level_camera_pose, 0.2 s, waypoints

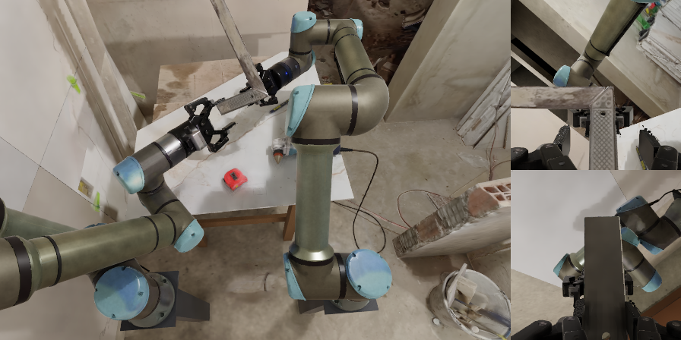R -32 623 604, -64 -16 -75, 43 74 -52, 40. L -91 591 516, 67 15 73, 40 75 -52, 67. Camera 961, -2 87 49, 100 2 0
R492656401436484425543574448040 L477648379567515573540575448067

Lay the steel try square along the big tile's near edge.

R493655401436482425543572446000 L479648379566513574543574449066
